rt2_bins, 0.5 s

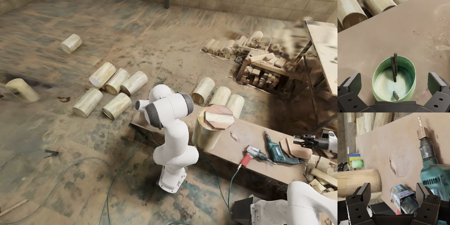R 500 -397 190, 7 88 -47, 1 -47 -88, 58. L 394 556 137, 57 -42 -70, -59 -81 1, 85. Camera -280 228 1181, 52 24 -82, 41 -91 -1

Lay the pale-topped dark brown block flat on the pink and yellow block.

0 142 89 111 117 129 129 62 128 128 128 128 128 128 1
